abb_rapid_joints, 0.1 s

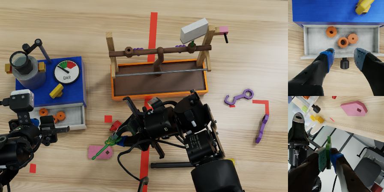R joints 18 2 -20 58 75 -32 -77, 228 62 100, -19 83 -52, -62 -51 -60, 4. L joints 7 -52 29 95 -66 25 24, 265 239 72, 54 -2 -84, 14 -98 12, 31. Camera 54 -15 910, 33 2 -94, 6 -100 0
T_ROB_R: MoveAbsJ [18.1,1.7,-19.9,58.2,75.0,-32.3,-77.2], vmax, fine, tool0;
T_ROB_R: g_MoveTo 3.7;
T_ROB_L: MoveAbsJ [7.0,-51.9,29.4,94.9,-66.1,25.4,24.0], vmax, fine, tool0;
T_ROB_L: g_MoveTo 30.6;

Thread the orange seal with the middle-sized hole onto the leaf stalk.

T_ROB_R: g_MoveTo 0.0;
T_ROB_L: MoveAbsJ [2.8,-49.0,29.7,91.1,-62.4,25.7,29.9], vmax, fine, tool0;
T_ROB_L: g_MoveTo 32.0;
